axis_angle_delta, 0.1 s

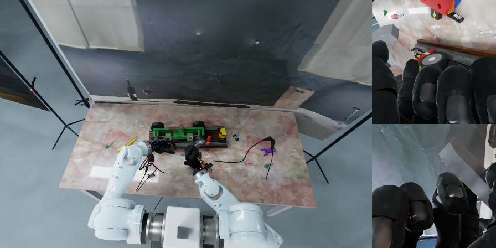R 409 -33 250, 86 -10 -50, -44 -63 -64, 15, tips -24 -129 201, -2 -153 185, -6 -127 125, 12 -123 117, 18 -112 91. L 401 69 219, -24 -94 -25, 87 -9 -49, 29, tips -10 128 210, 7 154 199, 4 121 123, 13 120 110, 29 119 94. Camera -91 -23 1274, 54 3 -84, 5 -100 0

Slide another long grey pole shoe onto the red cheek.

right position: 0.0 0.5 0.1; rotation: -0.09 -0.77 0.63 0.7; gripper: 0.0; index: 0.0 0.0 0.0; middle: 0.0 0.0 0.0
left rotation: 0.46 -0.89 -0.01 0.1; gripper: 3.1; thumb: 0.0 0.0 0.0; index: 0.0 0.0 0.0; little: 0.0 0.0 0.0
